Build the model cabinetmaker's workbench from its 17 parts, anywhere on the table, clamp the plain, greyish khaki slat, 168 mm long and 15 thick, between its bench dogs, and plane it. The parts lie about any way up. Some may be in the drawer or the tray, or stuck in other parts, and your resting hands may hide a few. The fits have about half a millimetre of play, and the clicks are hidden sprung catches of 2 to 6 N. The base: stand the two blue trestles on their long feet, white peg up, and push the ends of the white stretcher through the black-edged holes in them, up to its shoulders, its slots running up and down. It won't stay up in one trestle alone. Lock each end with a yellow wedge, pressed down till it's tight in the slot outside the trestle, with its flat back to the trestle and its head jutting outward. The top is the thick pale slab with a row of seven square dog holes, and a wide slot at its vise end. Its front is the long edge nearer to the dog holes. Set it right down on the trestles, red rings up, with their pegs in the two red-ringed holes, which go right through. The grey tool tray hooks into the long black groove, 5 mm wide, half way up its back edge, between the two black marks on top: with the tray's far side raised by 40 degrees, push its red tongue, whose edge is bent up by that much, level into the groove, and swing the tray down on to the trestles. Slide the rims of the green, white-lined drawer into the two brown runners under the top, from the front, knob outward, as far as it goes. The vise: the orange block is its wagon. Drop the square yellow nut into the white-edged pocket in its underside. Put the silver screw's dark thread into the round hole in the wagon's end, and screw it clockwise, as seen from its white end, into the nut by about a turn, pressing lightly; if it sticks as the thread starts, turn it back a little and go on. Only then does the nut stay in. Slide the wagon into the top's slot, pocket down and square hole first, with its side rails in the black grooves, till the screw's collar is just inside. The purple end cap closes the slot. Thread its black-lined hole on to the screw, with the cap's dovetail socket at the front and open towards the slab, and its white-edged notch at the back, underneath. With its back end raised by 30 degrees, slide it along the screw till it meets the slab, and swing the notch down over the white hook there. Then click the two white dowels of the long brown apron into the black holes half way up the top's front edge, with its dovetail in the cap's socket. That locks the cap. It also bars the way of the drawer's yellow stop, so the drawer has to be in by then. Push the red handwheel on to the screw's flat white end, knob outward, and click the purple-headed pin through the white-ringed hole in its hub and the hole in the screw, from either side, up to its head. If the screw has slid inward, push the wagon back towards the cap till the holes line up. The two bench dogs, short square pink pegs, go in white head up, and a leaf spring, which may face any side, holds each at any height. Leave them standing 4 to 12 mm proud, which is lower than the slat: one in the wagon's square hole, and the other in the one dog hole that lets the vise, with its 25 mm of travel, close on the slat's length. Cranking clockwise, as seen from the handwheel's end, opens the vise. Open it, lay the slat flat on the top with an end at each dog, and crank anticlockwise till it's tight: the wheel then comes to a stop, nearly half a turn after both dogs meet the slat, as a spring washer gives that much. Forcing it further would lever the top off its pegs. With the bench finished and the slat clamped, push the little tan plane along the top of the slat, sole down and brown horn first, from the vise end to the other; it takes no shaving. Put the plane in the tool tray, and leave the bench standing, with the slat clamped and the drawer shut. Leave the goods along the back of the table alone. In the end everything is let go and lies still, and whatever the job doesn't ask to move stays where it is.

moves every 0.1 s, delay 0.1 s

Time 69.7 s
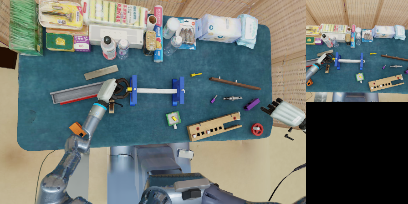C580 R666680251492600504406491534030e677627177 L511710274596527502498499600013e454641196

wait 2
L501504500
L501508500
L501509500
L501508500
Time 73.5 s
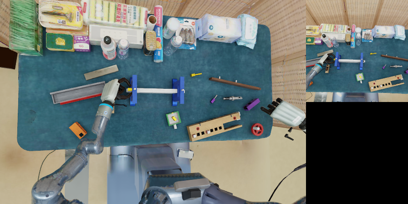C580 R666680251492600504406491534030e677627177 L513714275590543509484514598028e452635197

L497496500489490505500
L498498500496495501500
L498502499
hold
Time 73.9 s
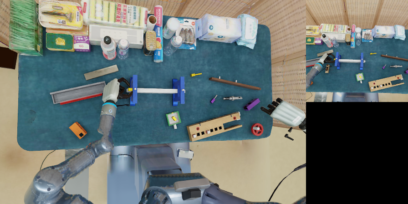C580 R666680251492600504406491534030e677627177 L513712275586549513472524593028e456624206

hold
L500501499500500500468
L500501499499500501468
L501503499499500501493
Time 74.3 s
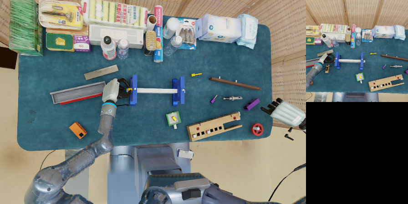C580 R666680251492600504406491534030e677627177 L512712275586549513472524593006e456624206

L502503500
L501505500
L501505500
L500505499
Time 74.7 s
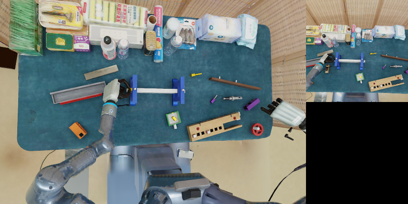C580 R666680251492600504406491534030e677627177 L513713275586550513472524593000e456625207

L500506497
L499506496
L499507495
L498501497
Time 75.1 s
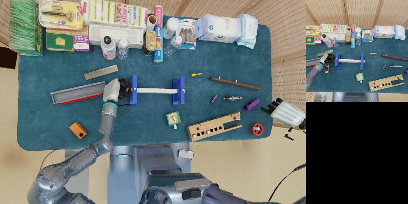C580 R666680251492600504406491534030e677627177 L513714276586549513472523593000e456626206

L498496498
L498497499
hold
hold
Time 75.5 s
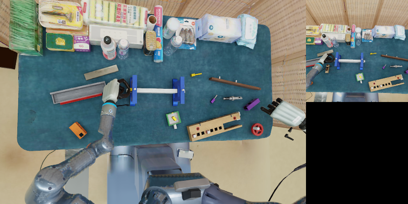C580 R666680251492600504406491534030e677627177 L513713275586550513472524593000e456624206

hold
hold
R491505507500504500500 L494492500
R482511513500508499500 L487484500
R470520522500513499500 L474475496502501502500
